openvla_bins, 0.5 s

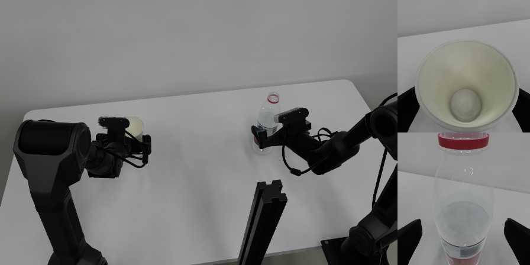R 206 -25 946, -40 -40 82, 90 -34 28, 100. L -204 15 969, 5 -28 96, 100 5 -4, 100. Camera 834, 0 -64 -77

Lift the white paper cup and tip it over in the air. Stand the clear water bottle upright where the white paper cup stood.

125 125 133 128 128 128 255 129 126 133 128 128 128 255
